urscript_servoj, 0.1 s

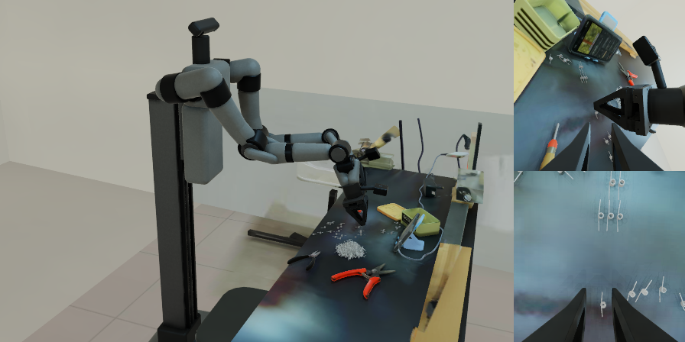R joints -12 -25 5 -79 -21 76 0, 613 -83 25, 36 0 -93, 0 -100 0, 21. L joints 2 6 7 -103 35 60 -36, 587 66 101, 54 -81 -25, -38 -49 78, 17. Torso joints 708. Base. Camera 801 -1801 816, -29 89 -34, 95 30 0
servoj([-0.2076, -0.4371, 0.0813, -1.3861, -0.3662, 1.3262, 0.0036]) # right
rq_move(196) # right
servoj([0.0375, 0.1060, 0.1152, -1.7923, 0.6145, 1.0440, -0.6286]) # left
rq_move(207) # left
set_torso([0.708])
set_base([0.000, 0.000, 0.0000])

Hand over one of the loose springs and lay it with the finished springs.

servoj([-0.2084, -0.4365, 0.0854, -1.3731, -0.3662, 1.3091, 0.0020]) # right
rq_move(197) # right
rq_move(204) # left
set_base([0.000, 0.000, -0.0006])
